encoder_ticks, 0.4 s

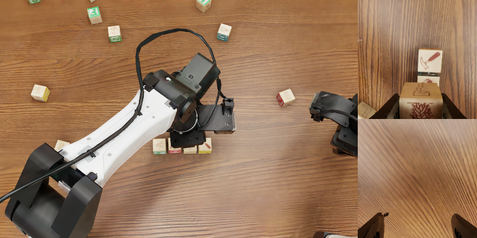R joints -15 87 68 -73 -1 -75, 243 -316 133, -1 0 -100, 87 -49 -1, 62. L joints -39 106 79 -53 9 48, 276 -11 91, 2 -25 -97, -100 -3 -2, 30. Camera 28 30 890, 33 -1 -94, -3 -100 0
1873,3033,2821,1216,2042,1193,62,1604,3256,2942,1450,2155,2590,30

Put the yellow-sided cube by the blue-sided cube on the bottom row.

1873,3033,2821,1216,2042,1193,62,1599,3273,2897,1501,2173,2594,18
